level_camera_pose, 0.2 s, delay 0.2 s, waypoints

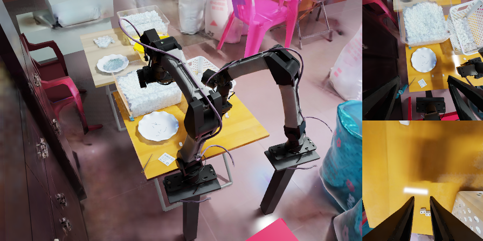R 163 941 931, -10 99 -8, -57 1 82, 29. L -97 672 845, -16 88 45, 95 1 31, 90. Camera 991, 0 72 69, 100 1 0
R541735483490599492443501582029 L476668461484588545595501531090

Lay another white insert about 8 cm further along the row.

R551735490497600497436500577029
